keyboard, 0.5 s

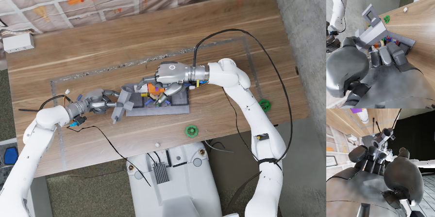R -51 976 214, -64 62 -45, 73 30 -62, 68, tips -60 -120 241, -58 -203 240, -11 -127 172, 11 -127 167, 23 -134 139. L -164 1069 198, 92 19 -34, 4 82 57, 37, tips -74 141 220, -75 192 222, -32 148 127, -13 151 125, 2 166 111. Camera 1384, 0 99 16, 100 0 0

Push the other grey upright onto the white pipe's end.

R> a37 f44 s44 i2 e9 j3 x3 L> a18 f15 w16 k8 q10 j2 x37
